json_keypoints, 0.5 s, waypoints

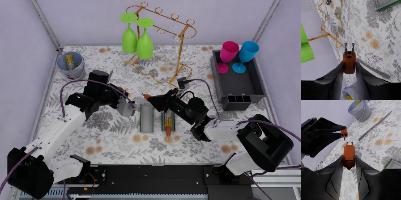R 271 13 196, 63 78 5, 60 -44 -67, 20. L 311 148 183, 50 -55 -67, -61 32 -73, 20. Camera -173 11 945, 50 1 -86, 1 -100 -1
{"right": {"points": [196.0, -80.6, 189.8, 259.5, 21.3, 209.3, 283.3, 3.8, 182.7]}, "left": {"points": [250.9, 213.8, 263.5, 299.3, 154.5, 169.0, 323.6, 141.6, 197.9]}}

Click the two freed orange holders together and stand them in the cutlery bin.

{"right": {"points": [194.5, -48.9, 192.7, 266.3, 45.9, 211.7, 278.7, 37.0, 198.8]}, "left": {"points": [254.0, 210.6, 279.0, 308.4, 141.9, 196.4, 319.4, 135.1, 211.7]}}
